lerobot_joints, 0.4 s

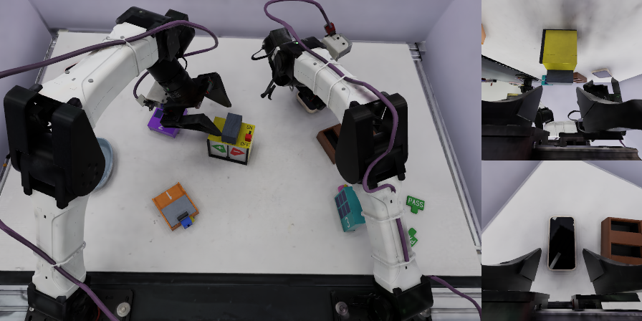R joints 22 147 129 -59 59 73, 538 -225 57, 44 -74 -51, -86 -51 1, 95. L joints -21 129 119 -78 28 -98, 382 39 128, -14 -44 -89, 97 -24 -3, 78. Camera -2 8 698, 44 -3 -90, 0 -100 3
{"right_j1.pos": 21.9, "right_j2.pos": 146.6, "right_j3.pos": 129.3, "right_j4.pos": -58.9, "right_j5.pos": 59.0, "right_j6.pos": 72.6, "right_grip.pos": 100, "left_j1.pos": -21.1, "left_j2.pos": 129.3, "left_j3.pos": 118.7, "left_j4.pos": -77.6, "left_j5.pos": 28.1, "left_j6.pos": -98.3, "left_grip.pos": 82}

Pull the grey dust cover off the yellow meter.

{"right_j1.pos": 21.9, "right_j2.pos": 146.6, "right_j3.pos": 129.3, "right_j4.pos": -58.9, "right_j5.pos": 59.0, "right_j6.pos": 72.6, "right_grip.pos": 100, "left_j1.pos": -21.7, "left_j2.pos": 128.1, "left_j3.pos": 117.6, "left_j4.pos": -75.7, "left_j5.pos": 30.2, "left_j6.pos": -99.5, "left_grip.pos": 81}
